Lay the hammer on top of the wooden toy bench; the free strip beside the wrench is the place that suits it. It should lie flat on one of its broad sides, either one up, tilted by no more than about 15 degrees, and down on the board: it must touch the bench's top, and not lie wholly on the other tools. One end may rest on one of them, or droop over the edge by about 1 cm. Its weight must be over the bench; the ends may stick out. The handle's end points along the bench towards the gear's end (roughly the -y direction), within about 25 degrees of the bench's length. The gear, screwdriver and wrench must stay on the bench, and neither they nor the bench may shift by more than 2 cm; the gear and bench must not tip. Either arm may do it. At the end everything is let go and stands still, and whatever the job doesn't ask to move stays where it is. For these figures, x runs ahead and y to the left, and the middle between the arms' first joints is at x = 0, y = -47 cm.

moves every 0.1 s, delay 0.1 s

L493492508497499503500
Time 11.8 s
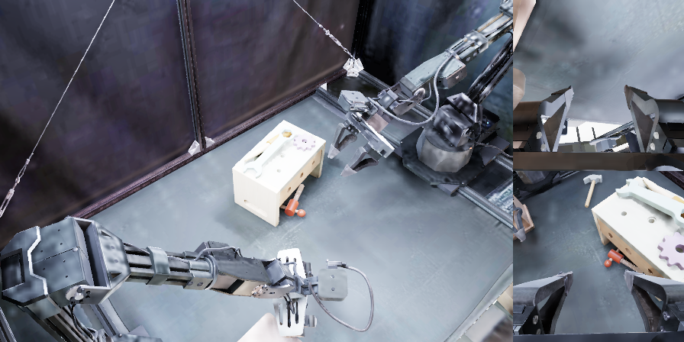C548 R541689426433567467527481406063 L526712356551583523500473596063

L486483516494499505500
L479477526492497506500
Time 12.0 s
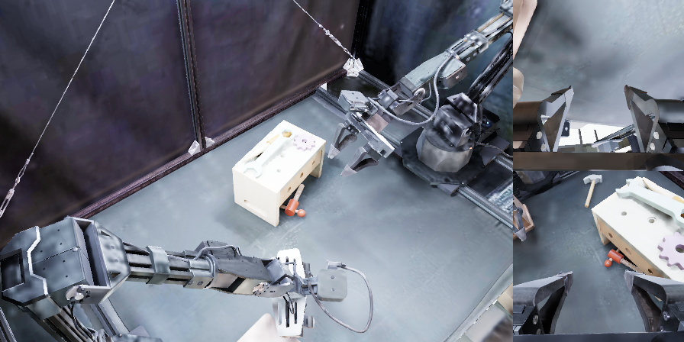C548 R541689426433567467527481406063 L524712356548585520503475597063

L477475531491496505500
L479480528492496504500
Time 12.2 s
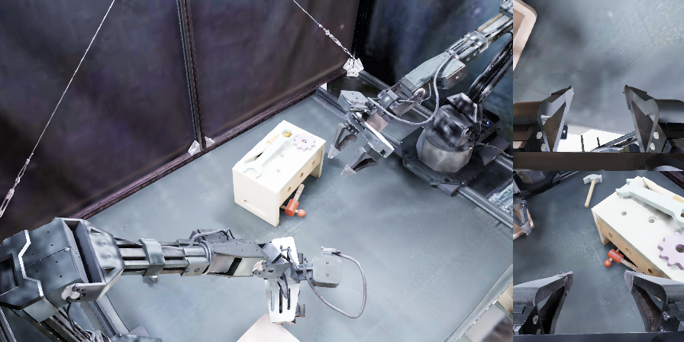C548 R541689426433567467527481406063 L520709360543589516503481598063

L478483528492496504500
L477486528493497504500
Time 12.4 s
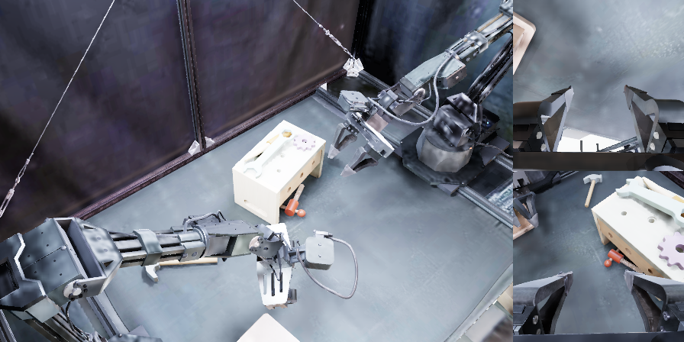C548 R541689426433567467527481406063 L515707364539591511502487599063

L477488527493497504500
L485491520496498503500
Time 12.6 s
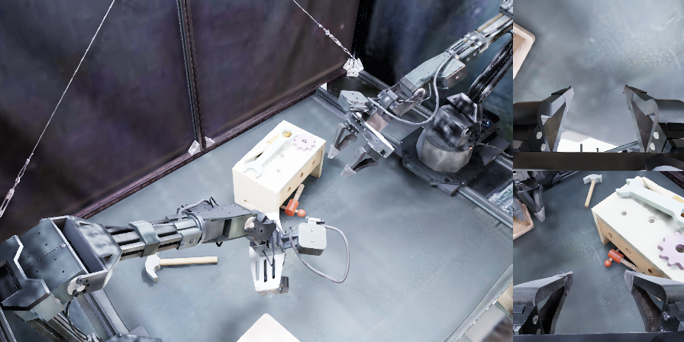C548 R541689426433567467527481406063 L511706369536593508501491600063

L489494517497498502500
L491495516497499502500
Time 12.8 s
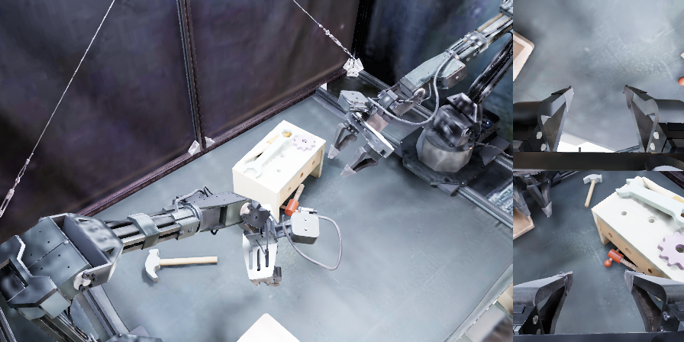C548 R541689426433567467527481406063 L508705371534594505500495600063

L490496518497498502500
L492495516498498502500
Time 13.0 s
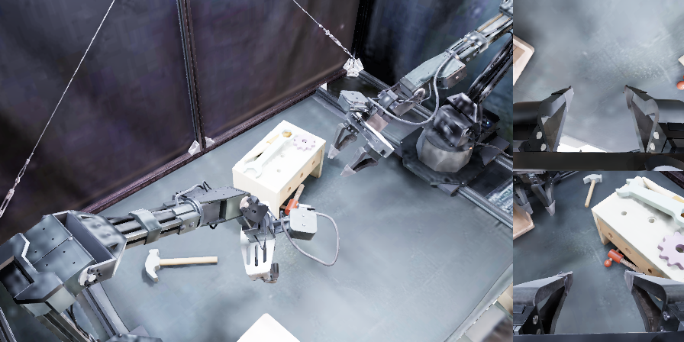C548 R541689426433567467527481406063 L506705373532595503500497600063

L494495513
L494496512499500501500
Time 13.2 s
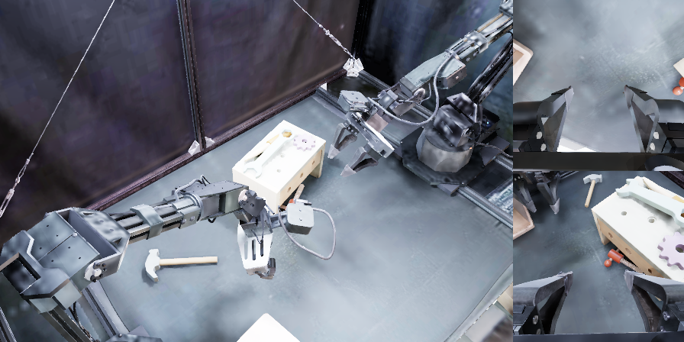C548 R541689426433567467527481406063 L505705375530595501499499600063

L494496512
L495495512499499501500
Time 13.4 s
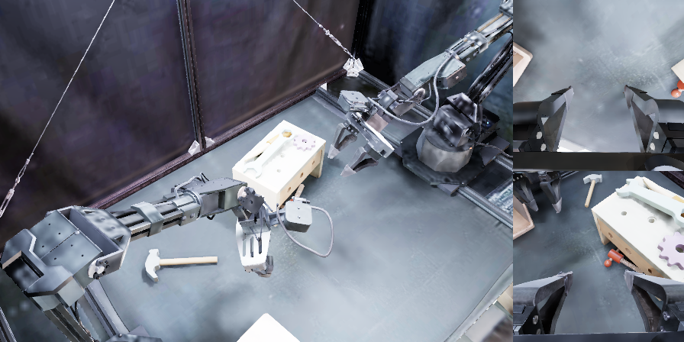C548 R541689426433567467527481406063 L503705376529596500500500600063

L495495512
L497496511499499500500
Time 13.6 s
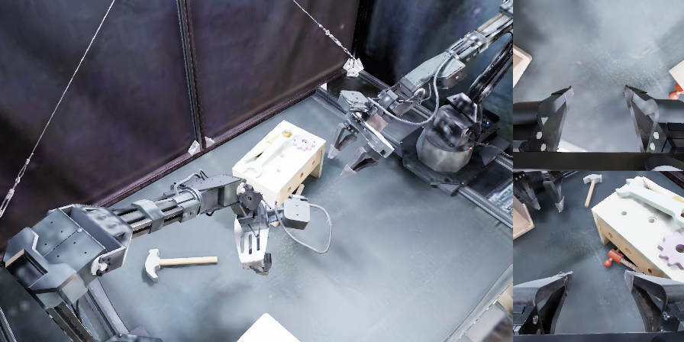C548 R541689426433567467527481406063 L502705377528596499499501600063

L498495509
L499495506
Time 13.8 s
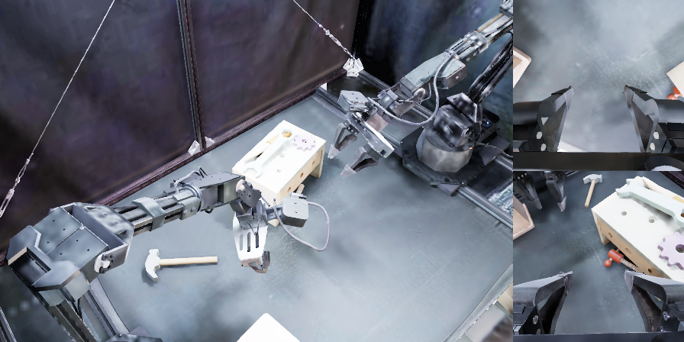C548 R541689426433567467527481406063 L502705378528596498499502600063

L501495505
L502494505
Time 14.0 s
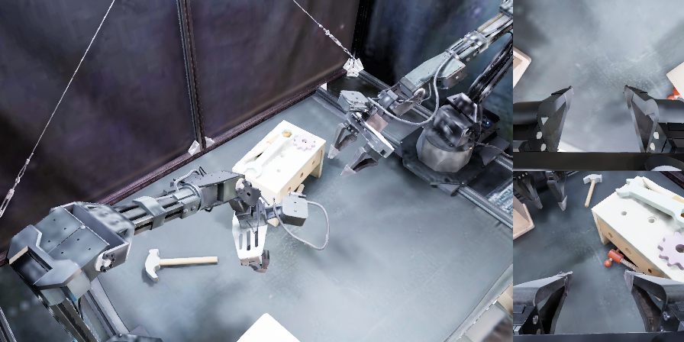C548 R541689426433567467527481406063 L501705378527596498499503600063

L502495505
L501496504
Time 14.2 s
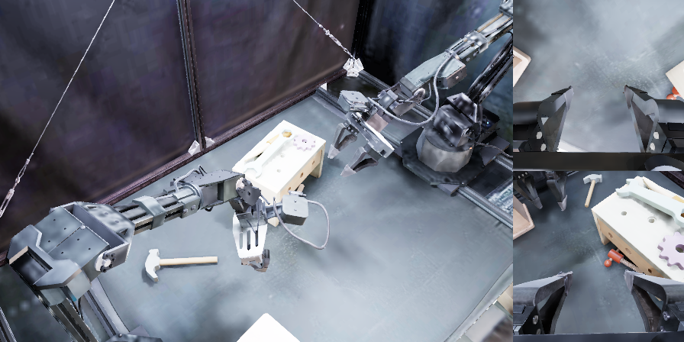C548 R541689426433567467527481406063 L502705378528596498499502600063

L500497503
L500499502
